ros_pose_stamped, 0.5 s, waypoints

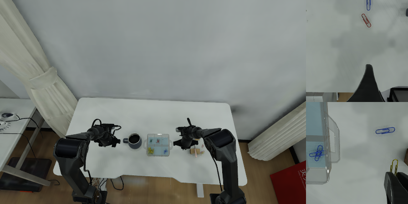R 304 -158 84, -3 0 -100, 7 -100 0, 7. L 285 290 143, 6 0 -100, -1 -100 0, 50. Camera -84 10 1135, 57 3 -82, 4 -100 -1
right_pose: {position: {x: 0.3040, y: -0.1581, z: 0.0844}, orientation: {x: 0.999, y: 0.037, z: -0.016, w: 0.002}}
right_gripper: {position: 0.0069}
left_pose: {position: {x: 0.2851, y: 0.2897, z: 0.1425}, orientation: {x: -0.999, y: 0.007, z: -0.031, w: 0.002}}
left_gripper: {position: 0.0498}

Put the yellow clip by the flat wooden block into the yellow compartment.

right_pose: {position: {x: 0.2474, y: -0.0097, z: 0.0865}, orientation: {x: 1.000, y: 0.019, z: -0.005, w: 0.004}}
right_gripper: {position: 0.0000}
left_pose: {position: {x: 0.2854, y: 0.2899, z: 0.1425}, orientation: {x: -0.999, y: 0.007, z: -0.031, w: 0.002}}
left_gripper: {position: 0.0504}
